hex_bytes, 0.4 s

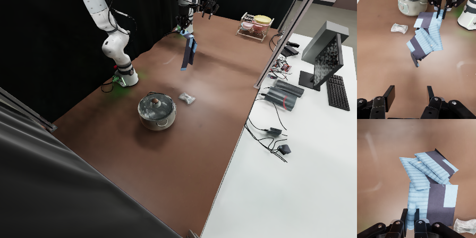R 35 535 1158, -3 100 -5, 77 -1 -64, 14. L 228 506 1332, -32 77 -55, -86 0 50, 55. Camera 881, 0 83 55, 100 0 0

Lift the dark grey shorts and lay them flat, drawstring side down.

72795B5A07CD61B747FEE80080080080080080061D
